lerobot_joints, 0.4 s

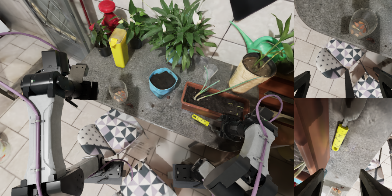R joints -43 73 50 -58 -25 57, 213 -331 136, 38 22 -90, -92 18 -35, 47. L joints 12 75 90 -79 6 11, 276 271 307, 45 -1 -90, -1 -100 1, 90. Camera -15 14 832, 46 1 -89, 4 -100 1
{"right_j1.pos": -42.9, "right_j2.pos": 73.4, "right_j3.pos": 50.0, "right_j4.pos": -58.4, "right_j5.pos": -24.8, "right_j6.pos": 56.8, "right_grip.pos": 53, "left_j1.pos": 11.9, "left_j2.pos": 75.0, "left_j3.pos": 89.8, "left_j4.pos": -78.9, "left_j5.pos": 5.7, "left_j6.pos": 10.7, "left_grip.pos": 100}

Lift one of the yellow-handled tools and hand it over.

{"right_j1.pos": -43.1, "right_j2.pos": 77.5, "right_j3.pos": 40.8, "right_j4.pos": -43.0, "right_j5.pos": -26.2, "right_j6.pos": 69.0, "right_grip.pos": 52, "left_j1.pos": 11.9, "left_j2.pos": 75.0, "left_j3.pos": 89.8, "left_j4.pos": -78.9, "left_j5.pos": 5.7, "left_j6.pos": 10.7, "left_grip.pos": 100}
